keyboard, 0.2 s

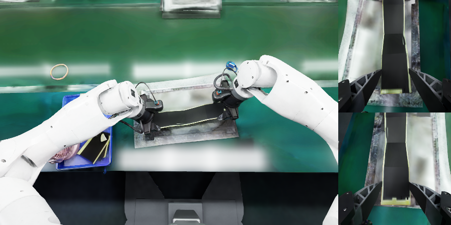R 143 769 301, -34 94 -6, -17 0 99, 62. L -97 769 263, 35 94 4, 15 -1 -99, 62. Camera 832, -6 93 36, 100 6 0

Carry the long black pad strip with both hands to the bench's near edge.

R> d1 s11 e1 x11 L> s9 e1 j1 x11
